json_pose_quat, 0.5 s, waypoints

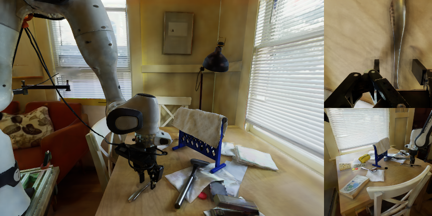R 444 -11 15, 0 0 -100, -51 86 0, 54. Camera 286 -528 430, 38 90 -21, 92 -39 1
{"arm": {"position": [0.444, -0.011, 0.015], "rotation": [0.001, 0.265, -0.964, 0.000], "gripper": 0.054}}

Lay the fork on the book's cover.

{"arm": {"position": [0.445, -0.010, 0.013], "rotation": [0.000, 0.265, -0.964, -0.003]}}
